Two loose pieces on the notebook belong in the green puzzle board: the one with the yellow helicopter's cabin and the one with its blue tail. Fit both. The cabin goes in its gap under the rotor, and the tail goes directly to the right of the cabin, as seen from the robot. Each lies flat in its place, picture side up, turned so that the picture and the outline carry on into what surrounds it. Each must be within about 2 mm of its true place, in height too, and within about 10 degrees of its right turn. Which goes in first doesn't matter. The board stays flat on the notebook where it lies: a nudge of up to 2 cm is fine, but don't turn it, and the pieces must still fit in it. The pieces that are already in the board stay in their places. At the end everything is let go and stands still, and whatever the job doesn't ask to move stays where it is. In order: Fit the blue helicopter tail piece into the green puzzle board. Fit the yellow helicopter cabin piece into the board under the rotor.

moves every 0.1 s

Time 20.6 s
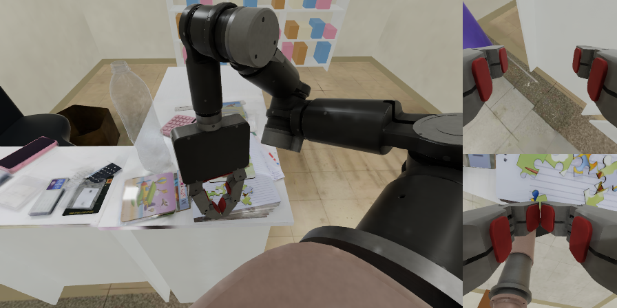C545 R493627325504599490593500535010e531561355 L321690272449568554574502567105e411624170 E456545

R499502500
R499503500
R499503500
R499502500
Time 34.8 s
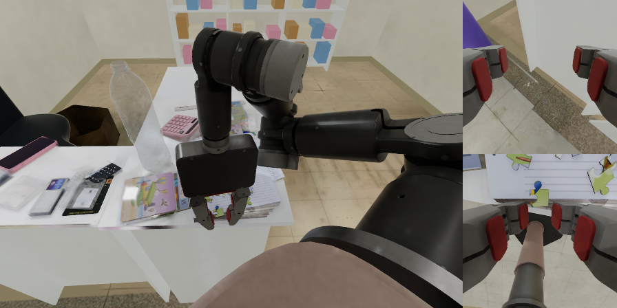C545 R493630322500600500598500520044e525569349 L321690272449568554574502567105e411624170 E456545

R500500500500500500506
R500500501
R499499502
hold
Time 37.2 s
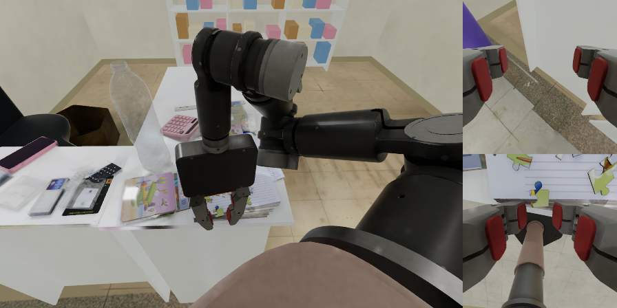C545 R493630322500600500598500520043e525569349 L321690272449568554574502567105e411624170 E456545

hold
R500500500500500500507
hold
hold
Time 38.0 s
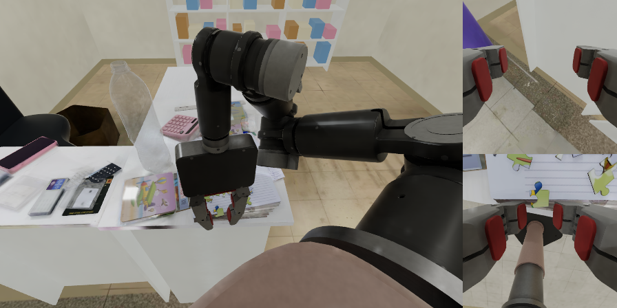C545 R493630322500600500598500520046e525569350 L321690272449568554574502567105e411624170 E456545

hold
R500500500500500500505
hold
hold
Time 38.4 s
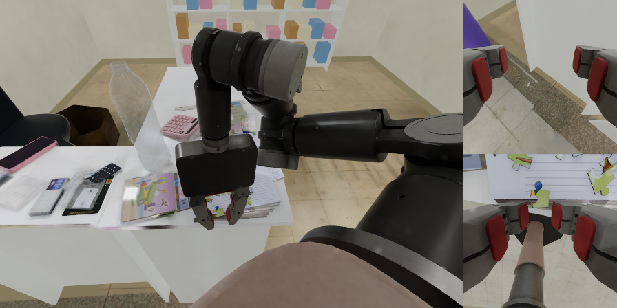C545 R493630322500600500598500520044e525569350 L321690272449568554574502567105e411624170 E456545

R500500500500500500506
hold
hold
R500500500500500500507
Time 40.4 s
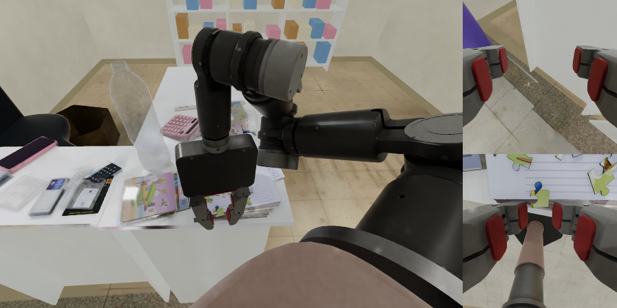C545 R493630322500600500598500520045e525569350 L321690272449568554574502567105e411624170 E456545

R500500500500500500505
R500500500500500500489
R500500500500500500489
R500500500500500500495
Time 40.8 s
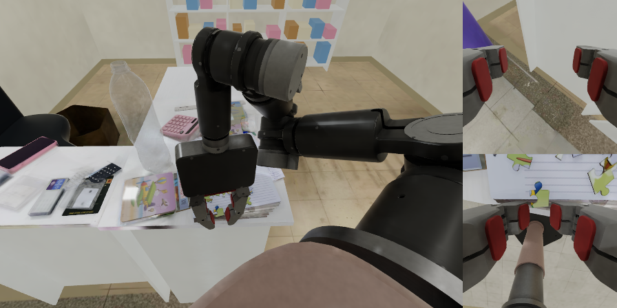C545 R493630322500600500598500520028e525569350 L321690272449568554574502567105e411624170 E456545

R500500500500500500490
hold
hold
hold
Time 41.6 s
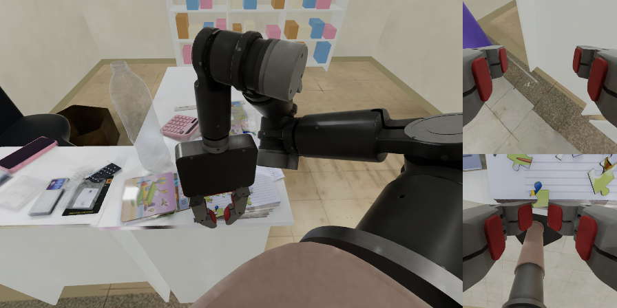C545 R493630322500600500598500520020e525569350 L321690272449568554574502567105e411624170 E456545

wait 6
R499497499
R500495498
R500492498
R500489498
R502490504498500499500
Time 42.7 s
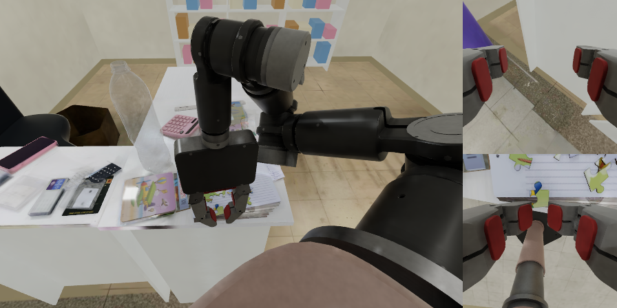C545 R493628322500600500598500519020e525567349 L321690272449568554574502567105e411624170 E456545

R503492510496500499500
R504493512495501499500
R504493512495501499500
R504493512496501499500
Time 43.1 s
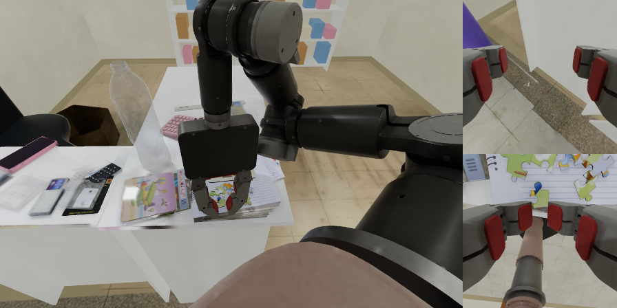C545 R495624326501600492598500519020e528565353 L321690272449568554574502567105e411624170 E456545

R502496507e511489511 Le500500500
R502496507497501499500e512489511
R504496509
R504496510498501500500
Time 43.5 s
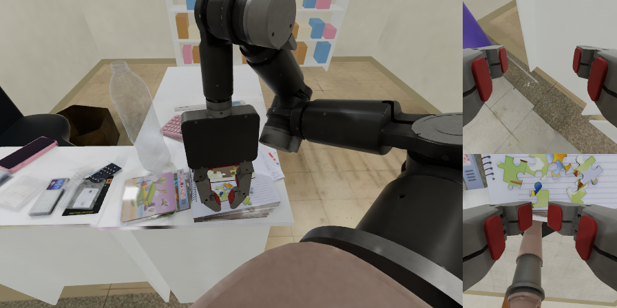C545 R496622330502599489598500518020e532562356 L321690272449568554574502567105e411624170 E456545

R504497512497500500500
R505497513497501499500
R503498507e508494506 Le500500500
R502498508498500500500
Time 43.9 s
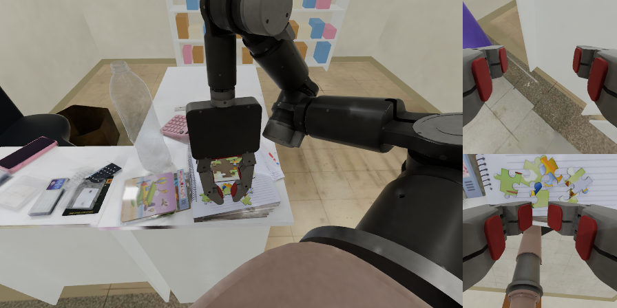C545 R498621334502599485598500517020e536561358 L321690272449568554574502567105e411624170 E456545

R504497512497500499500
R505497513497501499500
R505497513497501499500
R503498509
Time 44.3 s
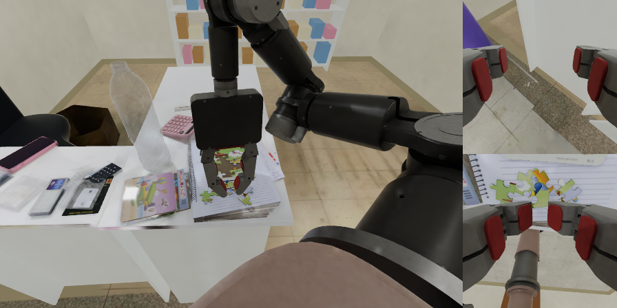C545 R500620338504598481599500517020e539560360 L321690272449568554574502567105e411624170 E456545

R503498509498501500500
R504498512497500500500
R505498513497501499500
R505499513497501499500
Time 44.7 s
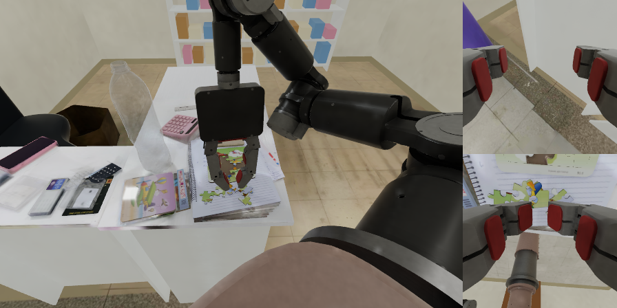C545 R501620343504597477599500516020e541559361 L321690272449568554574502567105e411624170 E456545

R505499513497501500500
R505498513497501500500
R505498513497501499500
R503499509
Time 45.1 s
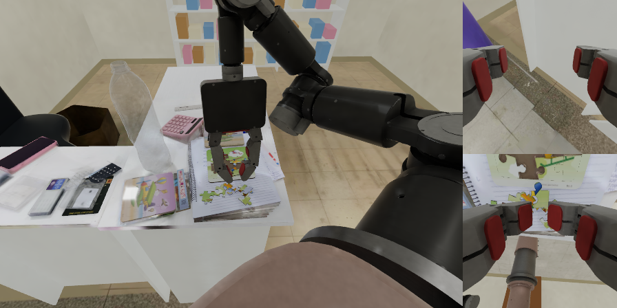C545 R503619348504596473599500515020e543557362 L321690272449568554574502567105e411624170 E456545

R504500509498501499500
R505501511496500499500
R505501511496501499500
R504501510496501500500
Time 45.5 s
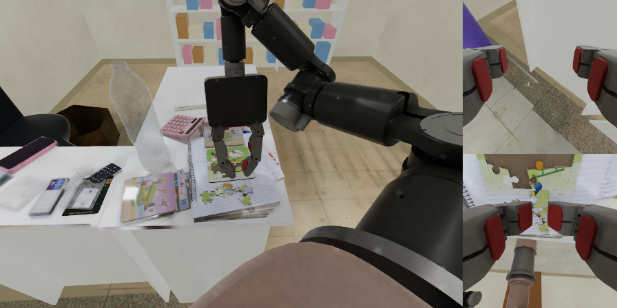C545 R506619353505595468599500515020e543554362 L321690272449568554574502567105e411624170 E456545

R504501509497501500500
R504501508497501499500
R503500508497500499500
R502500507498501499500
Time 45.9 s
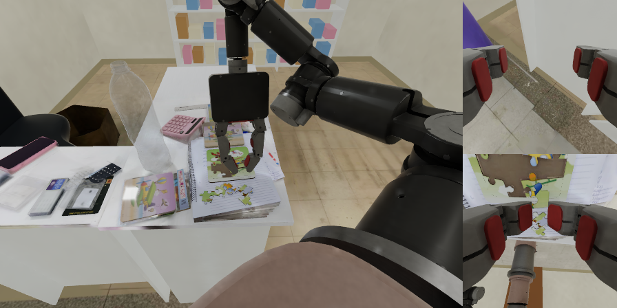C545 R507620356505593464599500514020e544551362 L321690272449568554574502567105e411624170 E456545

R502500506498501500500
R502500505
R501500503499500500500
R501502502
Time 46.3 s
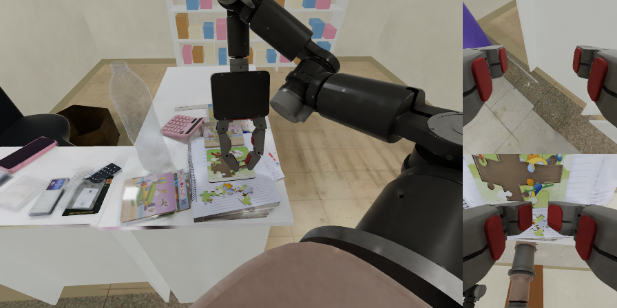C545 R508620358505592462599500513020e543549362 L321690272449568554574502567105e411624170 E456545

R502503503
R502503503
R501502502
R501502502
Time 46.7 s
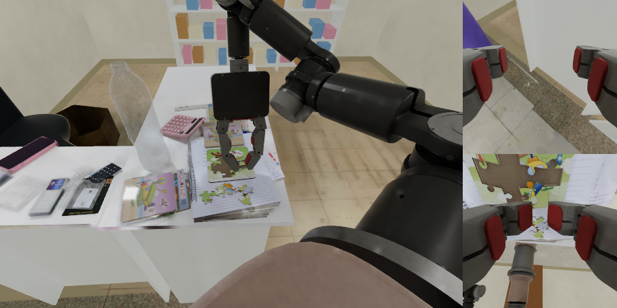C545 R508621359505592462599500514020e543549362 L321690272449568554574502567105e411624170 E456545

R501502502
R501502502
R501501502
R501501502
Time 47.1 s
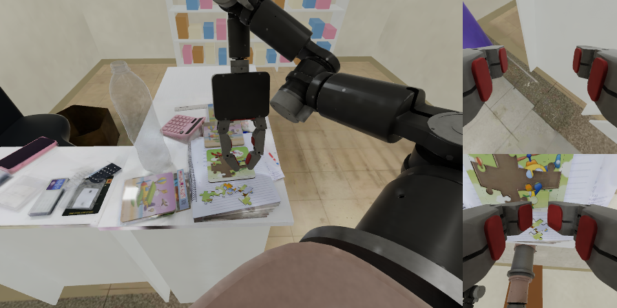C545 R508621360505592462599500514020e543549362 L321690272449568554574502567105e411624170 E456545

R501501501
R501502501
R501502502
R501501501
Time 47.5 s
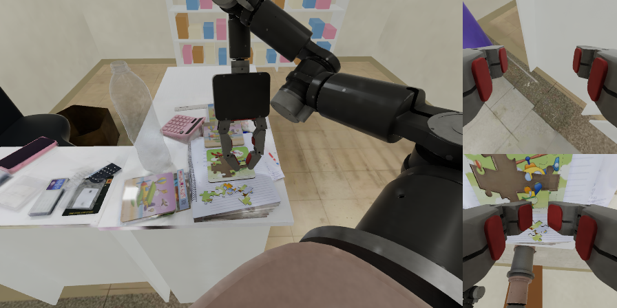C545 R509622361505592462599500514020e543549362 L321690272449568554574502567105e411624170 E456545

R501501501
R501502502
R501502502
R501501501
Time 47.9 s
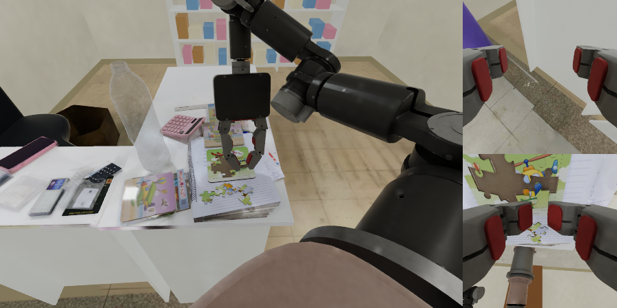C545 R509623361505593462599500514020e544549362 L321690272449568554574502567105e411624170 E456545

hold
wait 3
R501501502
R502502503500501500500
R502502503
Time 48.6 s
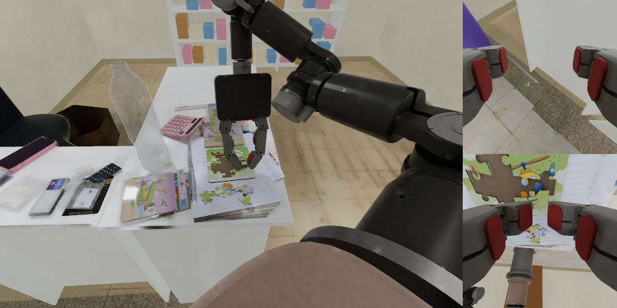C545 R510623362505593462599500513020e544549362 L321690272449568554574502567105e411624170 E456545

R502502502
R502502502
R501502502
R501501502500501500500
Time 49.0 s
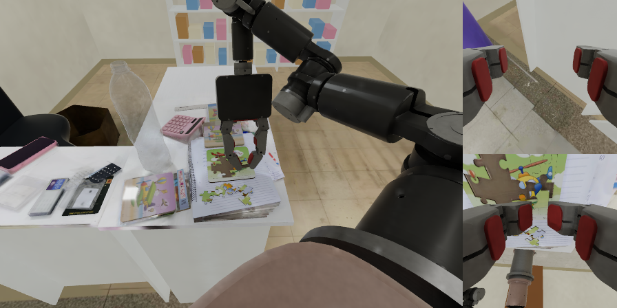C545 R510624363504593462599500513020e545549362 L321690272449568554574502567105e411624170 E456545

R501501502
R501501502
R501501501
R501501501
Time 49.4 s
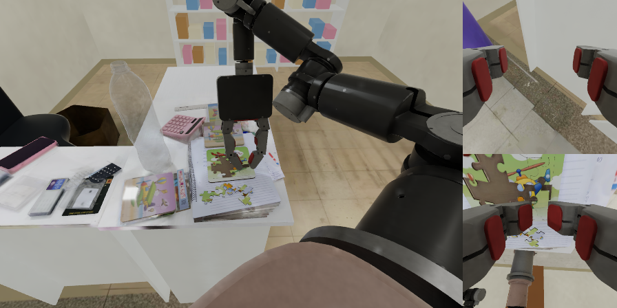C545 R511624364504592462599500512020e545549363 L321690272449568554574502567105e411624170 E456545

R501501501
R501501501500501500500
R501501502
R501501502
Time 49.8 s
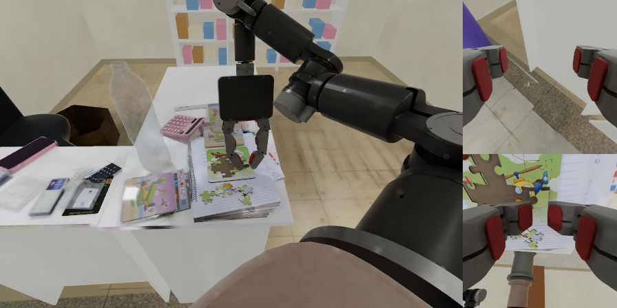C545 R511625364504592462599500511020e545550363 L321690272449568554574502567105e411624170 E456545

R502502501
R501502501
R501501502
hold
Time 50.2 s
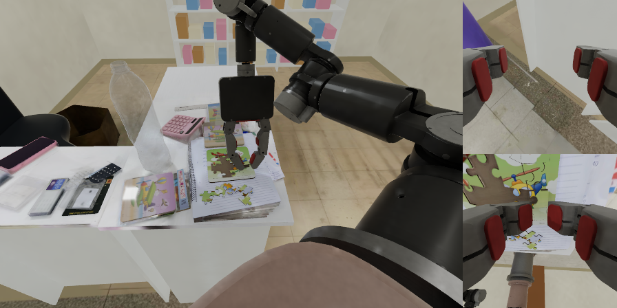C545 R512626365504592462599500511020e546550363 L321690272449568554574502567105e411624170 E456545

hold
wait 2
R500499500
R499499500
hold
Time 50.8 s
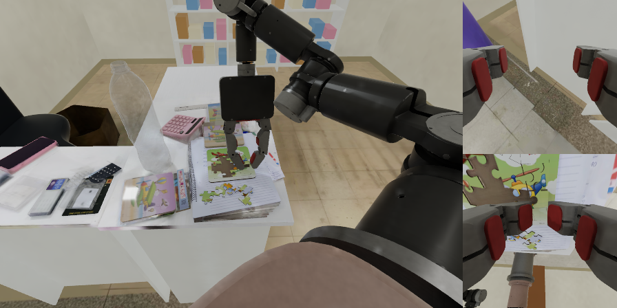C545 R512626365504592462599500510020e546550363 L321690272449568554574502567105e411624170 E456545

R499499500
hold
hold
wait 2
R499499500
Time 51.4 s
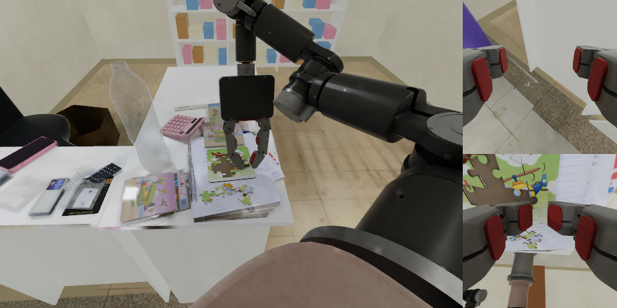C545 R512626365504592462599500510020e545549363 L321690272449568554574502567105e411624170 E456545

R499498500
hold
hold
hold
hold
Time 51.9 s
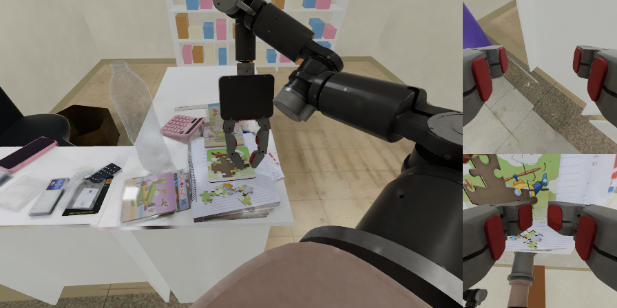C545 R512625365504592462599500510020e545548362 L321690272449568554574502567105e411624170 E456545

R500500500500499500520
R500499500500499500520
R500497500500500499506
R500496500
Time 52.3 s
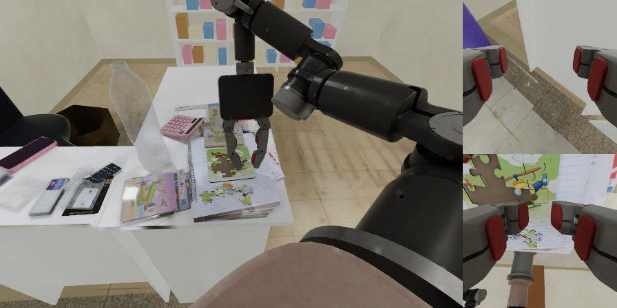C545 R512625365505592462599499511035e544547362 L321690272449568554574502567105e411624169 E456545

R499493500
R500492500500500500508
R500495500
hold
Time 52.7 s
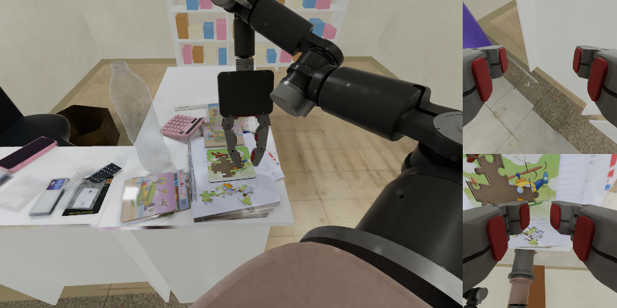C545 R511622365504592462599500510038e543544361 L321690272449568554574502567105e411624170 E456545

hold
hold
hold
hold
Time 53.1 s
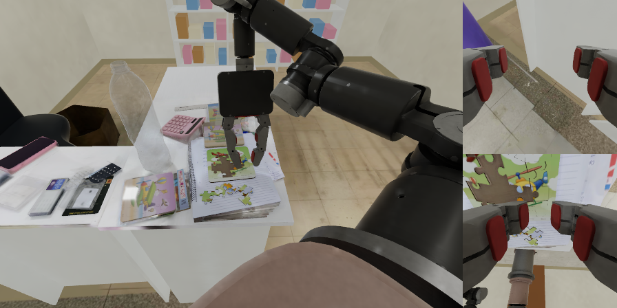C545 R511622365505592462599500511036e543544361 L321690272449568554574502567105e411624170 E456545

hold
R500499500500500500505
hold
hold
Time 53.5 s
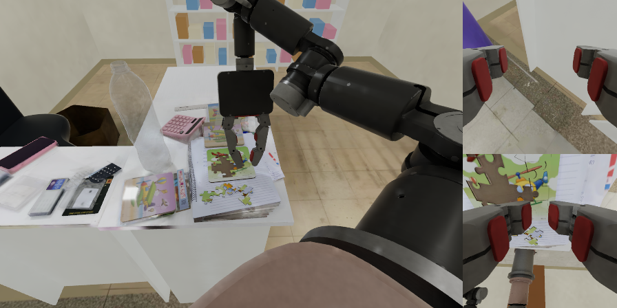C545 R511622365505592462599500511035e543544361 L321690272449568554574502567105e411624170 E456545

R500500500500500500507
hold
hold
R500500500500500500507
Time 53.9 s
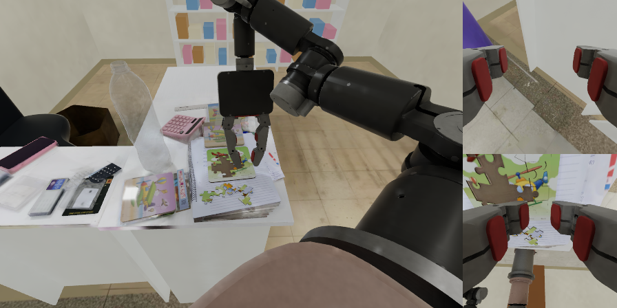C545 R511622365504592462599500511036e543544361 L321690272449568554574502567105e411624170 E456545

hold
hold
hold
hold
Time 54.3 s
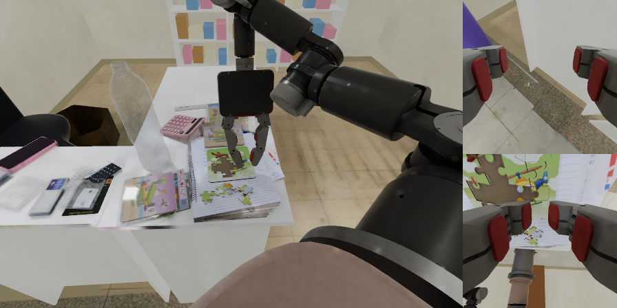C545 R511622365504592462599500511035e543544361 L321690272449568554574502567105e411624169 E456545

R500500500500500500506
hold
hold
R500500500500500500508
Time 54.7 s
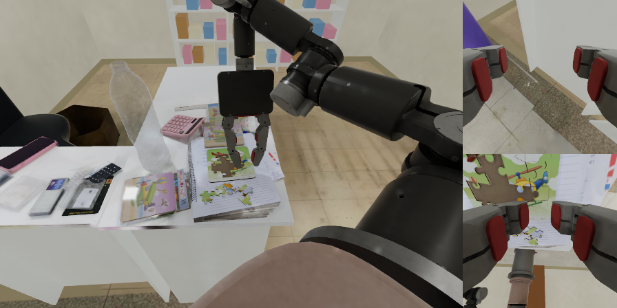C545 R511622365504592462599500511037e543544361 L321690272449568554574502567105e411624169 E456545

hold
hold
R500500500500500501505
hold
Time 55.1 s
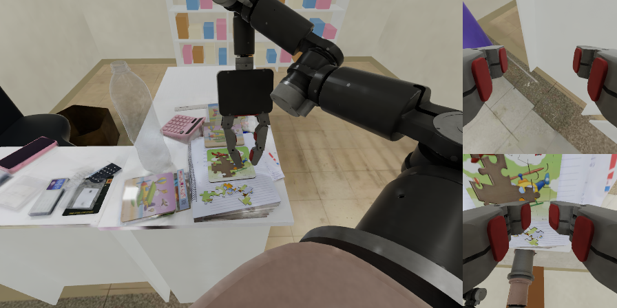C545 R511622366504593463599500511036e543545361 L321690272449568554574502567105e411624169 E456545

Re498498499
Re497497498
Re498498499
R500500500500500500506e498498499
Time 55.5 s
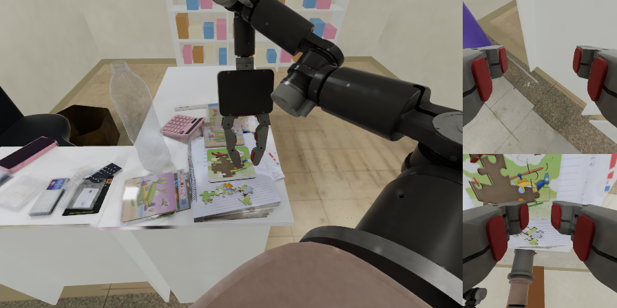C545 R511622366504593463599500511039e544545361 L321690272449568554574502567105e411624169 E456545

Re497498498
hold
R499500499500500500507
hold
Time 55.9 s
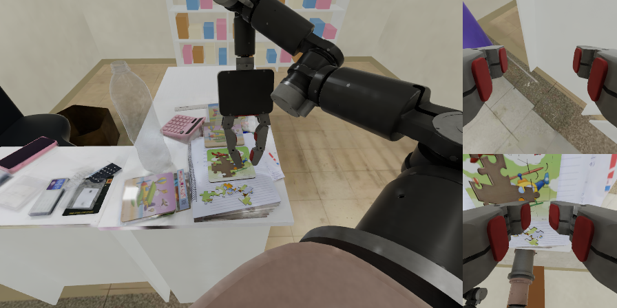C545 R511622366504593463599500511034e544545361 L321690272449568554574502567105e411624170 E456545

hold
hold
hold
R500500500500500500505
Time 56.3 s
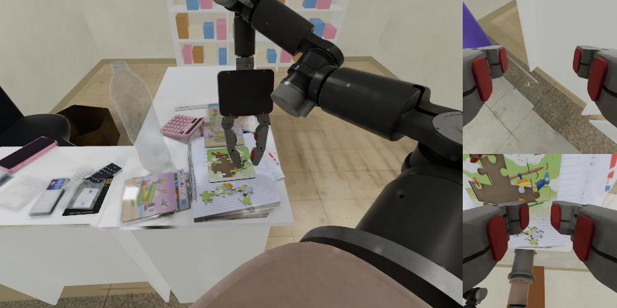C545 R511622366504593463599500511039e544545361 L321690272449568554574502567105e411624170 E456545

hold
hold
R500500500500500500507
hold
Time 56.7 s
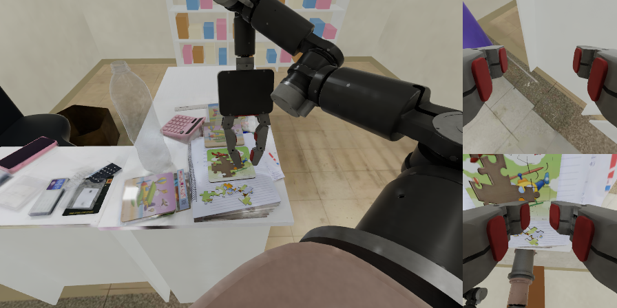C545 R511622366504593463599500511035e544545361 L321690272449568554574502567105e411624170 E456545

hold
R500500500500500500507
hold
hold
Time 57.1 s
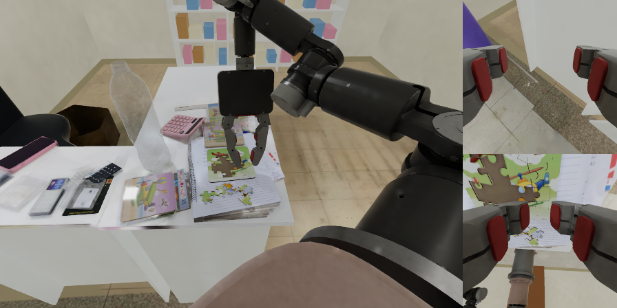C545 R511622366504593463599500511039e544545361 L321690272449568554574502567105e411624170 E456545

hold
hold
R500500500500500500505
hold
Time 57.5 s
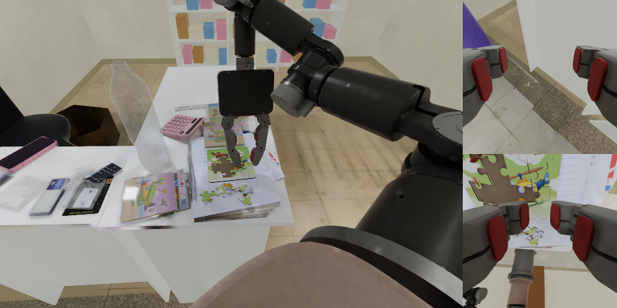C545 R511622366504593463599500511038e544545361 L321690272449568554574502567105e411624170 E456545

hold
R500500500500500500507
hold
hold
